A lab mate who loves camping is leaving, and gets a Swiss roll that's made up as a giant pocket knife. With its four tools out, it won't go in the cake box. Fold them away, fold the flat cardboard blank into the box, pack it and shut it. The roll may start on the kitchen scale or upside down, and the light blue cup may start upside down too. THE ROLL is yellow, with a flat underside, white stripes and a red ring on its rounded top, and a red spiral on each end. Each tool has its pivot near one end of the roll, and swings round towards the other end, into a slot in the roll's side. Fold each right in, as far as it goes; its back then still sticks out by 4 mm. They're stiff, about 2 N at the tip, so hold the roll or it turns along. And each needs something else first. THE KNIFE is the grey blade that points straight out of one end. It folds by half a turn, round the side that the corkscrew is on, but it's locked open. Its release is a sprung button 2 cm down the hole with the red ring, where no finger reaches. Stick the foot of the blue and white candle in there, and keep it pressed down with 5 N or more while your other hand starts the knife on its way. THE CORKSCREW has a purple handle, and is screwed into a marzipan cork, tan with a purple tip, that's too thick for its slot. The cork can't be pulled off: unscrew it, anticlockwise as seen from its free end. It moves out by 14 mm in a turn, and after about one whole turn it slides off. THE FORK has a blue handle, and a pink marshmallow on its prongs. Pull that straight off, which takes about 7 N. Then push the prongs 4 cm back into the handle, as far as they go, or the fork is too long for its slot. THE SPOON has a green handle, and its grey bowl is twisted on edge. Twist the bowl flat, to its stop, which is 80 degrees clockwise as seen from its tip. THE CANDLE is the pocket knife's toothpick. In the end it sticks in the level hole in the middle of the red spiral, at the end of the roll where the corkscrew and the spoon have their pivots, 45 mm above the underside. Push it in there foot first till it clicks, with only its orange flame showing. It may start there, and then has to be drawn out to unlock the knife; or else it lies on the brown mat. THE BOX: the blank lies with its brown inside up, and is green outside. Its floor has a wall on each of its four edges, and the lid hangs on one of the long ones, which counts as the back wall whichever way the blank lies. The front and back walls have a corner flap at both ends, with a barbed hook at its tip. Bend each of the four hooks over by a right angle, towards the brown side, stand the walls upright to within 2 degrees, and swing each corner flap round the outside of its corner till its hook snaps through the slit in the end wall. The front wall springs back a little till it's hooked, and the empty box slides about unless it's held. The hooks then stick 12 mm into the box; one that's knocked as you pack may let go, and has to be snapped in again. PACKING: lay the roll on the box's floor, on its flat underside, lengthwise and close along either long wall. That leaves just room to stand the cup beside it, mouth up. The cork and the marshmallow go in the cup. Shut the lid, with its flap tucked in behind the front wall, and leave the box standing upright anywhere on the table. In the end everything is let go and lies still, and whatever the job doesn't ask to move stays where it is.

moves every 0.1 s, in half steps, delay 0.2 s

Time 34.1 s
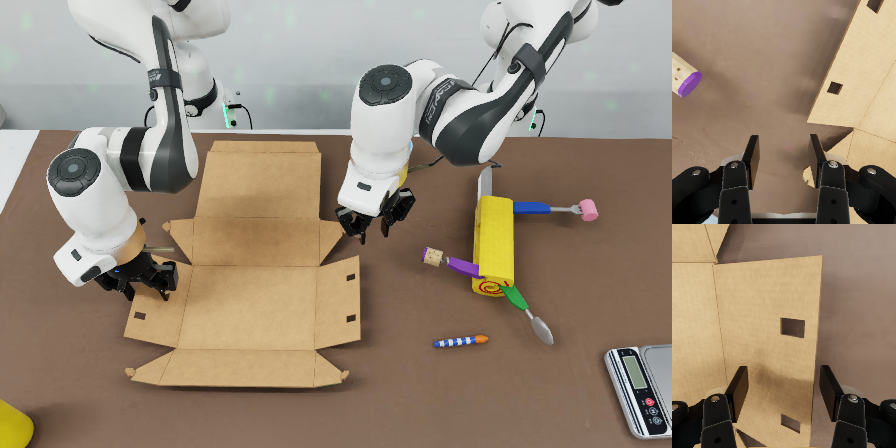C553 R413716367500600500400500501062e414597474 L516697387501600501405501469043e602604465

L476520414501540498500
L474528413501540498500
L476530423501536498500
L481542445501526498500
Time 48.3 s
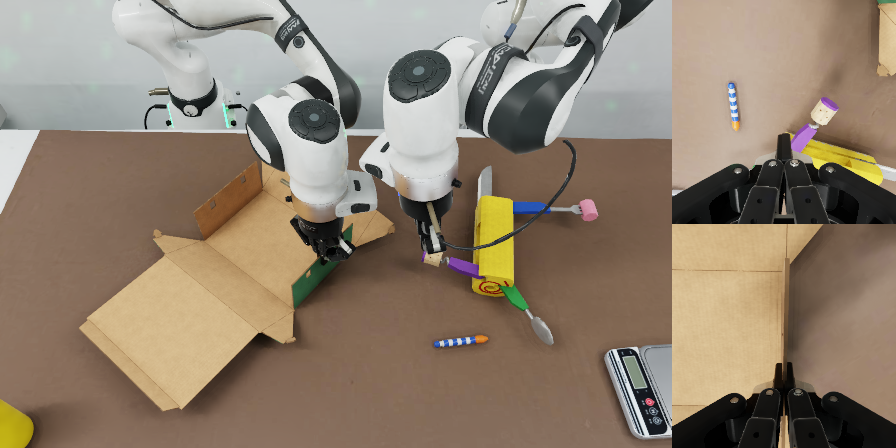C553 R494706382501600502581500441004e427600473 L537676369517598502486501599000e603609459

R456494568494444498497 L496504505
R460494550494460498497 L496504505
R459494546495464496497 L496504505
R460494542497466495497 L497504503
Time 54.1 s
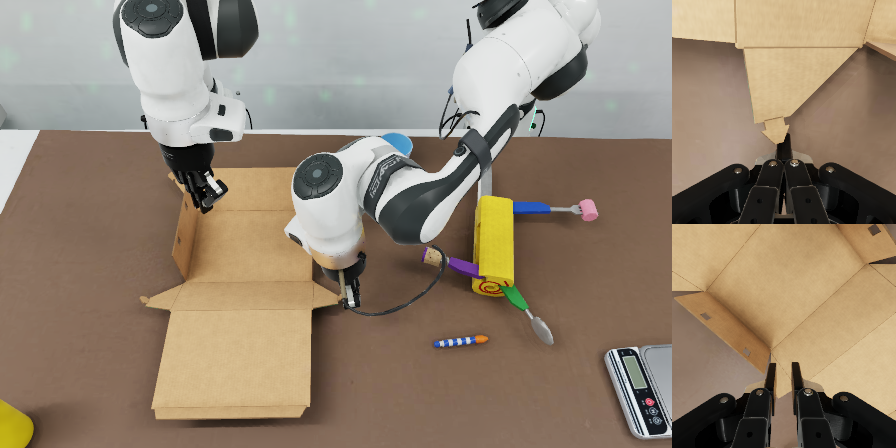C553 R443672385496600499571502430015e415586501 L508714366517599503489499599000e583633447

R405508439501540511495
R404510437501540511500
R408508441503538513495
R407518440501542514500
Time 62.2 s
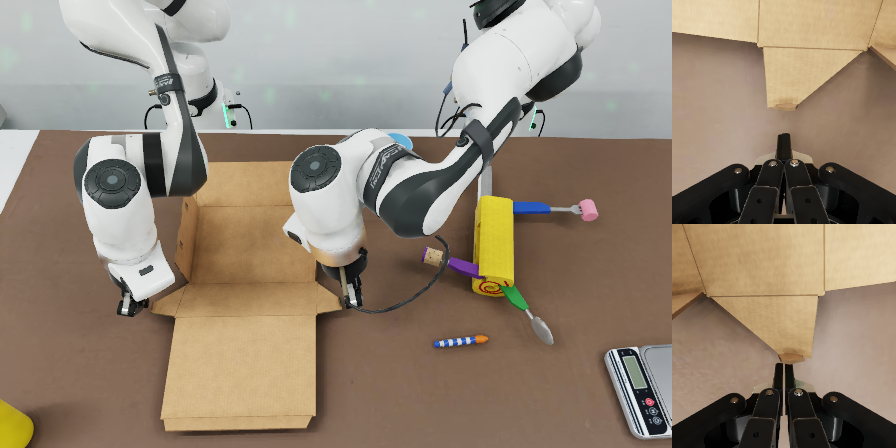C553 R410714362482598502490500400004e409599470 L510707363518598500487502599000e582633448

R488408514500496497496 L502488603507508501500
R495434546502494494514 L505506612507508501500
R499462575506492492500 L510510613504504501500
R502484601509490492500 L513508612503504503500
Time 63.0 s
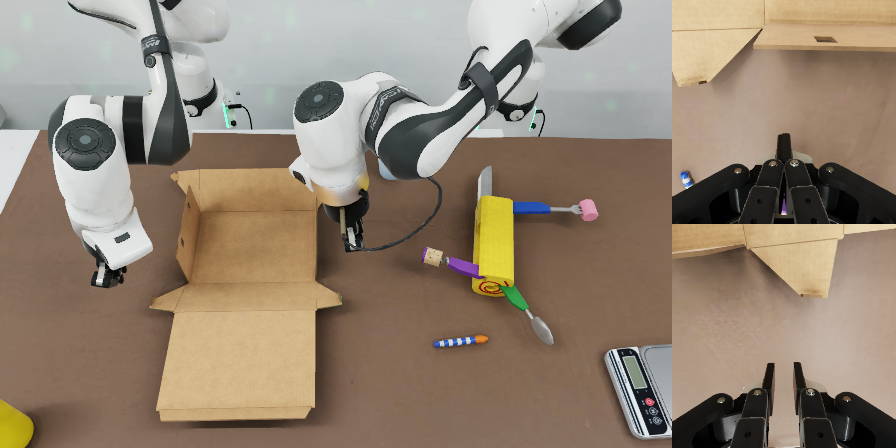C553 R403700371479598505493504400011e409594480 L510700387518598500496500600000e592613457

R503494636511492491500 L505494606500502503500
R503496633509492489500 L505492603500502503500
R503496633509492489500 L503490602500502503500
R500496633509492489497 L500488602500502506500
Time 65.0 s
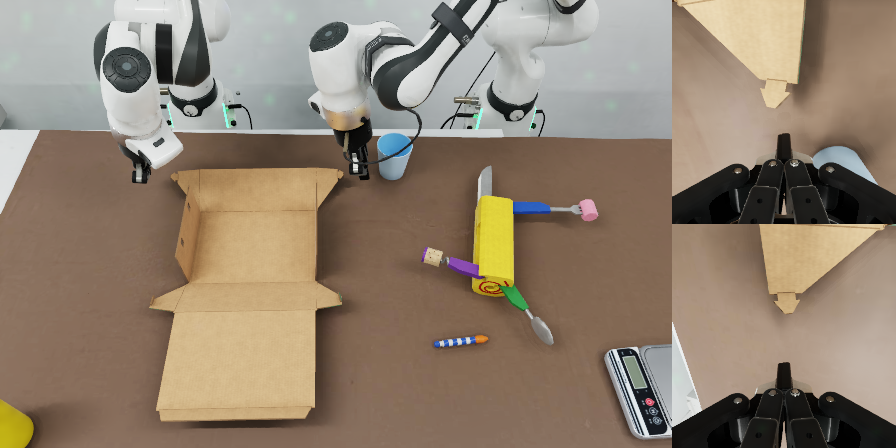C553 R399707435476594525505527404000e414585524 L515714439521598498509501600000e597593487

R528532513498500490500 L453494494502498507500
R531530513498500490500 L457490492500498506500
R534530513498502490500 L458488494500498506500
R535530514498504490500 L458488494500498506500
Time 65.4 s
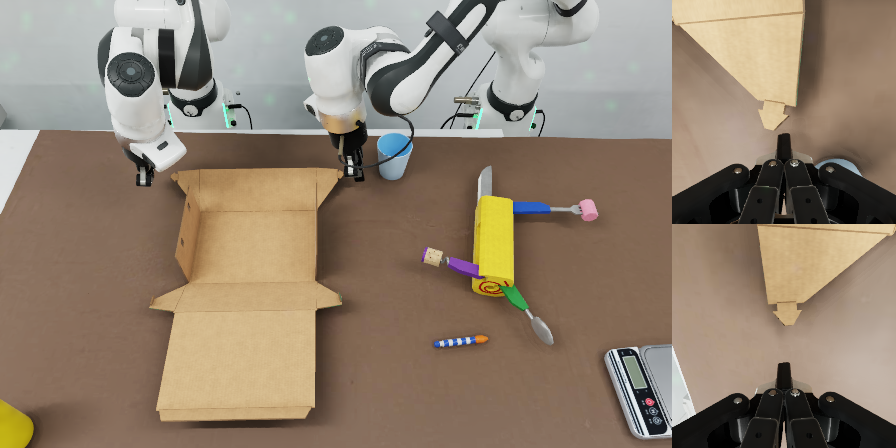C553 R400710436476594524507527404000e414585523 L513716439520598499509500600000e596594483

R535530514498504490500 L460490495500498506500
R532528514499504492500 L460490495500498506500
R528524513499504492500 L460490495500498506500
R524520512499504492500 L460490495500498506500
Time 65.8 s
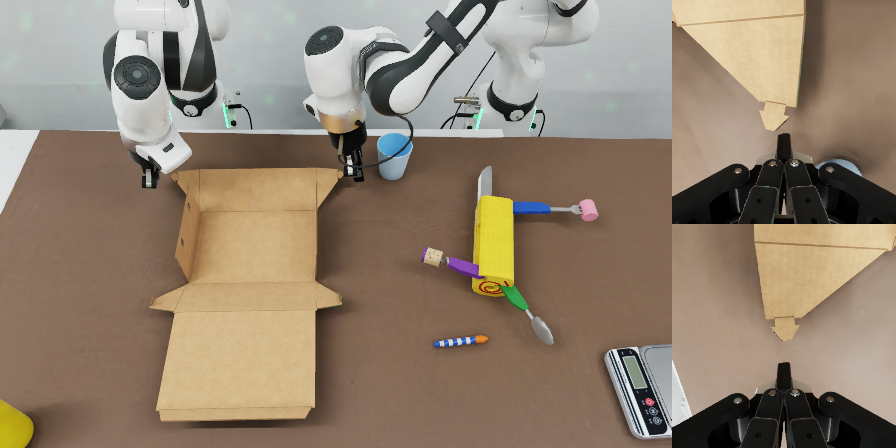C553 R402711436476594524507527404000e414585522 L513716439520598498509500600000e596594483

R521518512498504490500 L460490495500498506500
R519518511496504492500 L464492496500498506500
R519516511496504492500 L474496497
R519516511496504492500 L488498498
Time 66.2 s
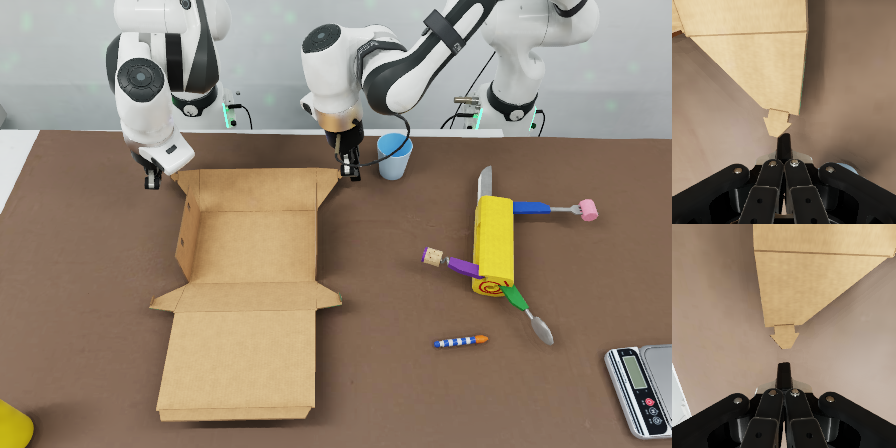C553 R403712436476594525507527404000e414585522 L510715439519598498508501600000e596595483

R520516514499504492500 L497500497
R520516514499502492500
R520516514499502492500
R520516514499502492500
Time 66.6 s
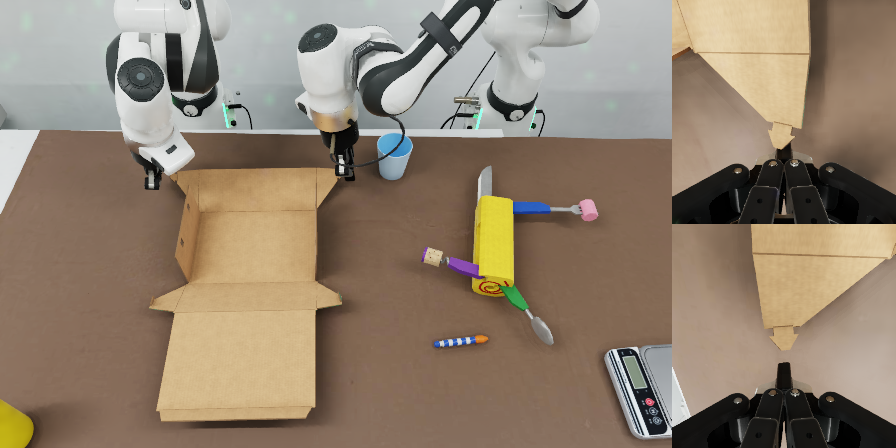C553 R403712436476594524507527404000e414585522 L508715439517598498508500600000e595595481

R520516514499504492500 L498496499
R518516513499504492500
R514514512498502493500
R512512510498502493500
R511512509498502493500
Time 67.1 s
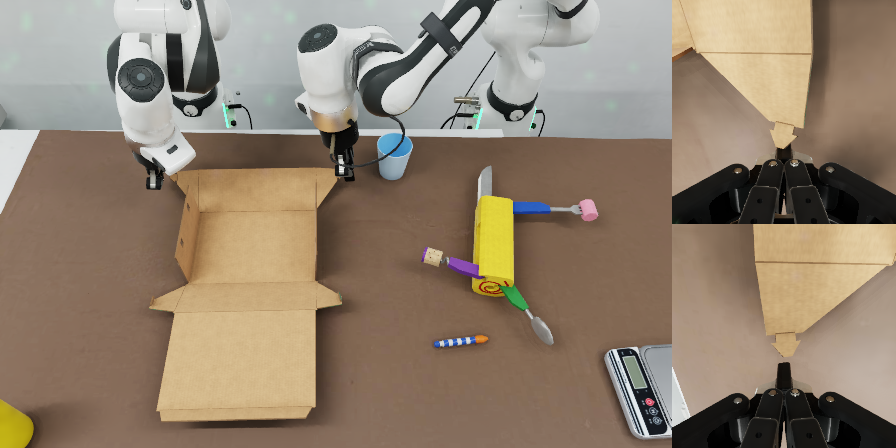C553 R404713437478594525507527404000e414585522 L507715439517598498508500600000e595595481

R511510509498502493500
R512510507497502495500
R511510509497500495500
R511510509497500495500
R511510509
R511508509
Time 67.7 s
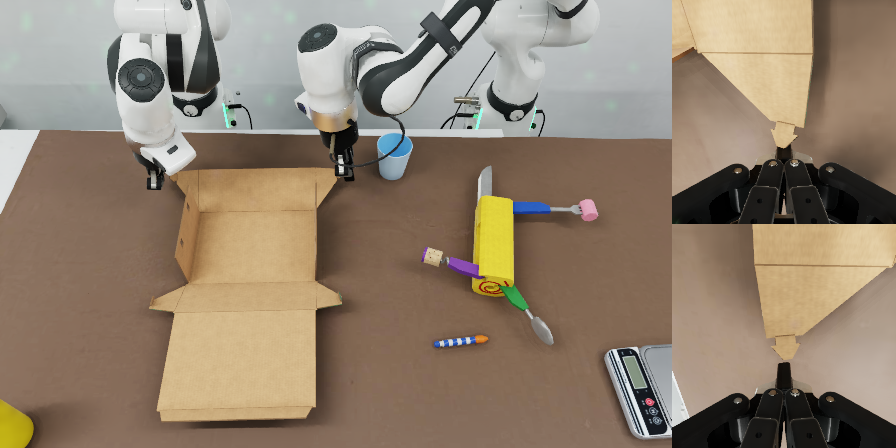C553 R404713437478594524507526404000e414585522 L507714438517598498508500600000e595595481

R509508508
R509508508
R509508508
R509508508
R518508510 L492502501
R526508509 L483502501
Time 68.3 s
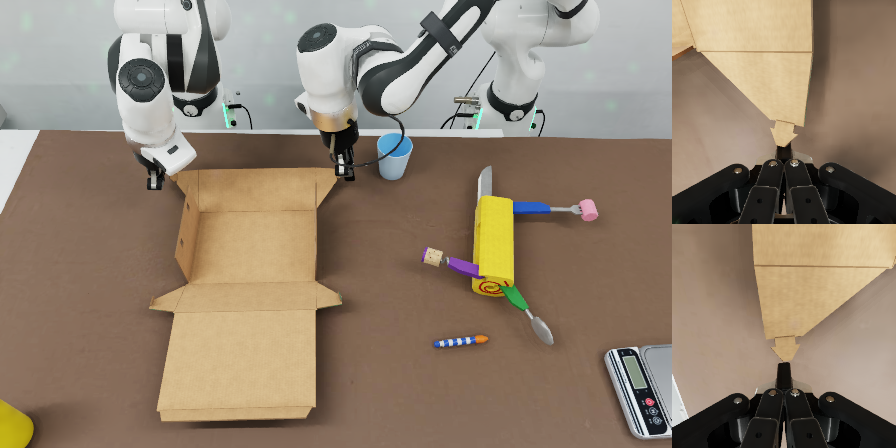C553 R404713437478595524507526404000e414585522 L508714438518598498508500600000e595595481

R530506507 L475504502
R530502504 L469506503
R531502503 L466506500
R531502503 L466508500502498501500
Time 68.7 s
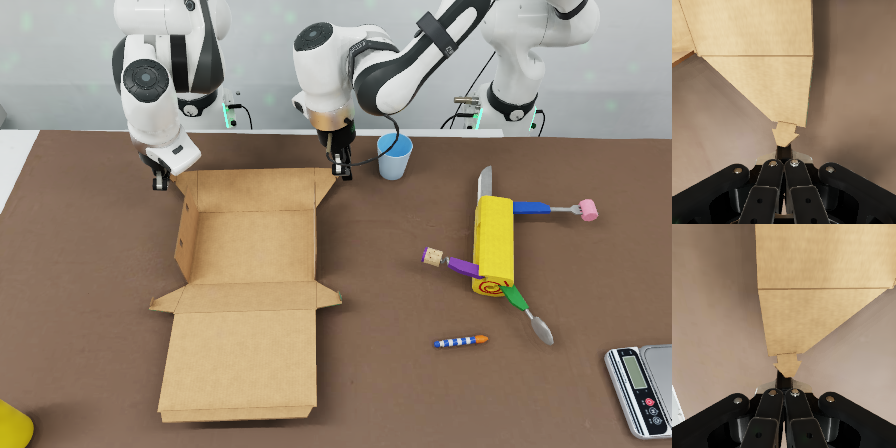C553 R407714437479595524508526404000e414585522 L506714439518598498508501600000e594596480

R533502501 L476506498
R533504501 L484504497
R530502502 L485502496
R527502502 L484498497
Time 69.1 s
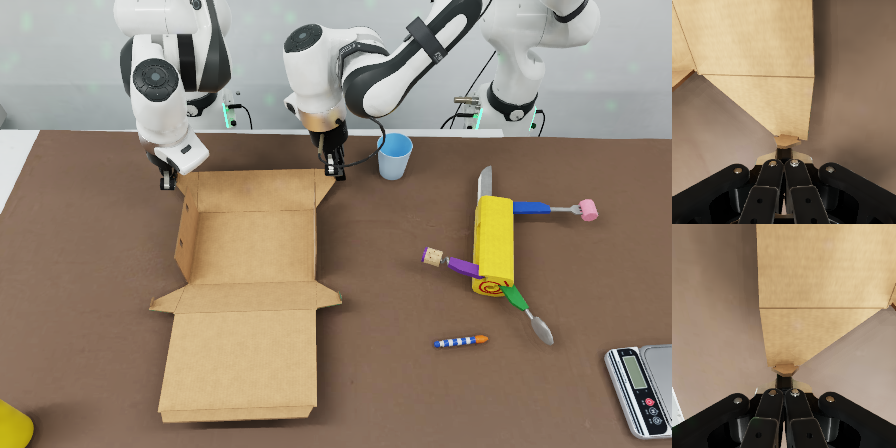C553 R410715437479595524508526404000e414585522 L503715439519598499507500600000e592598477

R523502501 L481496497
R523502501 L480496499
R521502500 L501490498
R521502500 L524486497
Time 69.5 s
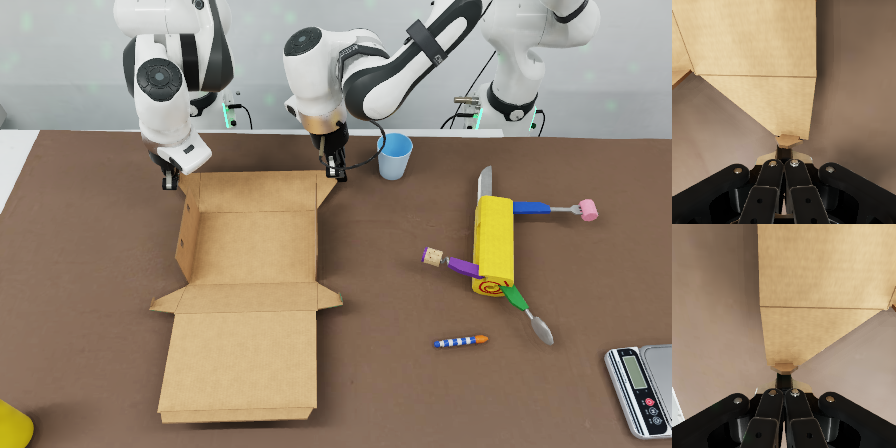C553 R411715438479595523508525404000e414585522 L503716439520598499507500600000e593599476

R500498497 L535460496
R475492495 L545434496
R461466493 L545406499
R452440491 L545390499
R455418491 L529418475493500502500
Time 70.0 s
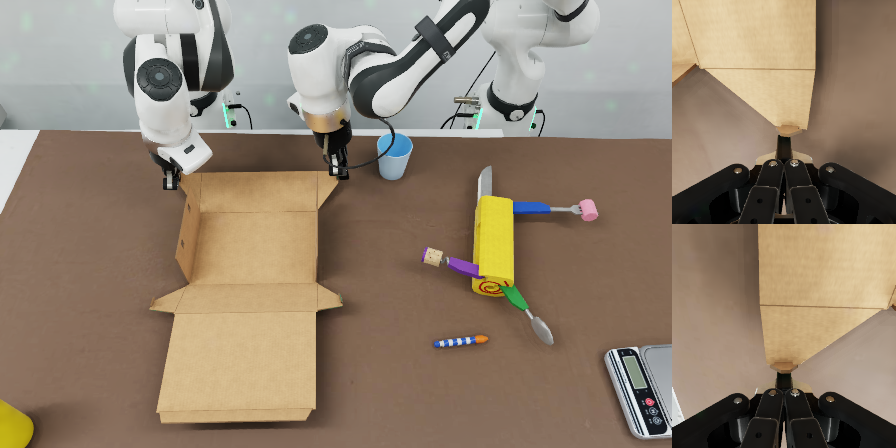C553 R411715438479595523507525404000e414585522 L505712438517598502506497600000e594597479

R463402495 L510454451493498505500
R470402498 L492486435498496512500
R492430475493498496500 L479508422506494515500
R510458451486500491500 L468518410506494518500
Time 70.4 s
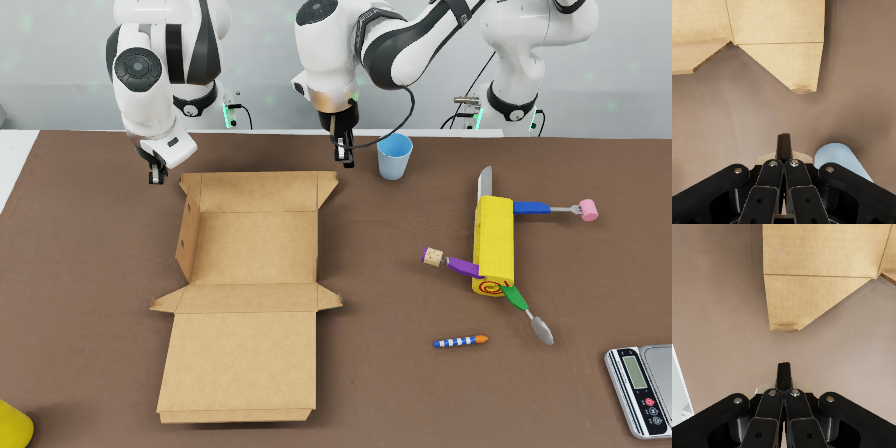C553 R407707436481595524506526404000e414585525 L507700434516599497505502600000e596593487

R524484434483502486500 L457524409505496519500
R534498419481504482500 L445526410505496522500
R539506410483504480500 L443524413503494521500
R542512407483504480500 L443520413502494520500
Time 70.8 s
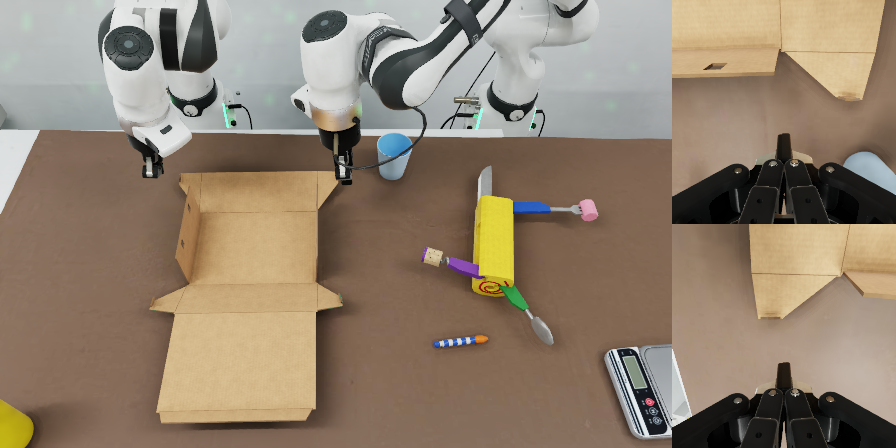C553 R409700430484597517506518402000e413586528 L505700422510599499500501600000e597596479

R544514401484504479500 L456512437500494516500
R545514400484504479500 L467504462499496510500
R544514401484504481500 L477498481499498507500
R539508428490502487500 L476492491496500505500
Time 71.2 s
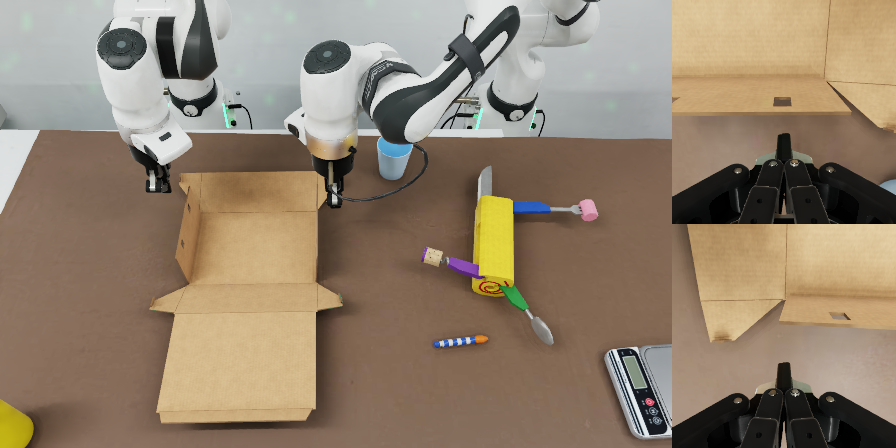C553 R415702417493600506504506400000e413585522 L499704411503600501498499600000e596602469

R533506455495500491500 L472490492495500503500
R531500476500500494500 L470490493
R530496486 L467494493
R532494490 L466496490
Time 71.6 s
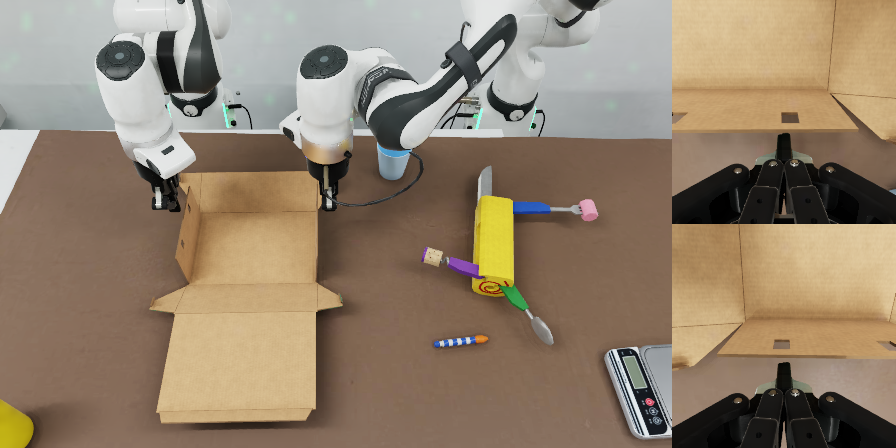C553 R421704408498600500504500400000e413585515 L496704410501600501497499600000e595604467

R533494491 L466496490
R526496491 L476496491
R521496491 L479494490
R519496490 L481494492
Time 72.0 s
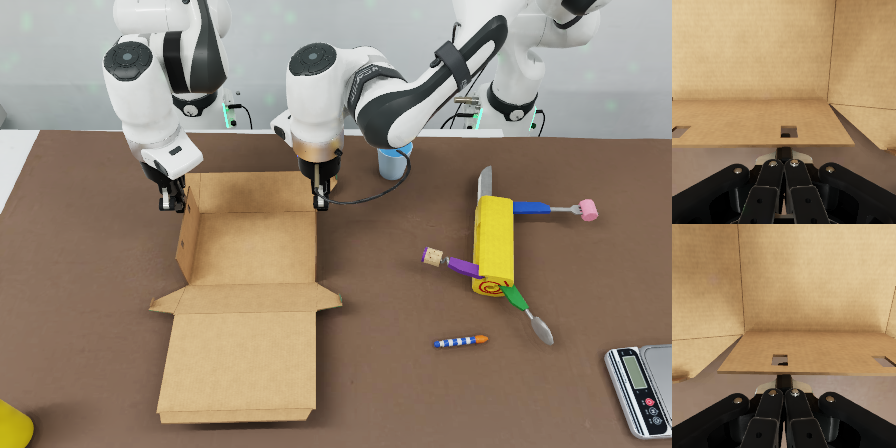C553 R424704408499600500504500400000e413585515 L493704410502600500497500600000e593605466

R519496490 L484494491
R496492489 L505490494
R473488488 L528486495
R473488488500534497500 L516456493495490512514
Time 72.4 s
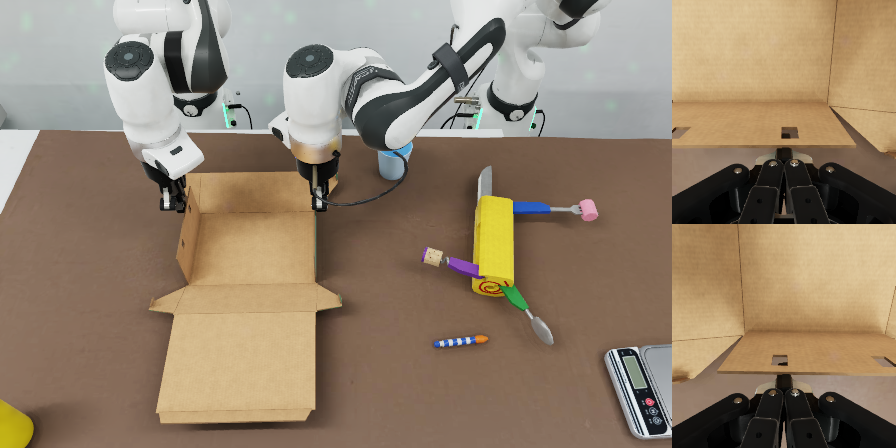C553 R424704408499600500504500400000e413585515 L492704410502600501497499600000e592606465

R475488489500564497500 L505428494490480518512
R482490493500574497500 L497418497488476521512
R491492495501590498500 L475418502485470524512
R495492496501604498500 L455428504484466526511
